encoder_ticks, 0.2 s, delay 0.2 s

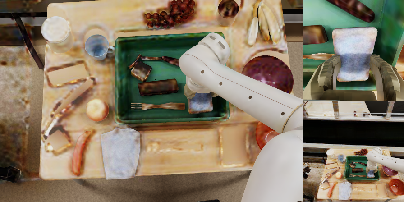R joints -22 52 52 82 -43 68 -138, 535 -206 57, 0 0 -100, -5 -100 0, 64. Camera 154 -20 1323, 28 -3 -96, -10 -99 0
1798,2634,2645,2981,1564,2817,473,64

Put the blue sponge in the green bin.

1805,2649,2639,2976,1554,2809,478,24
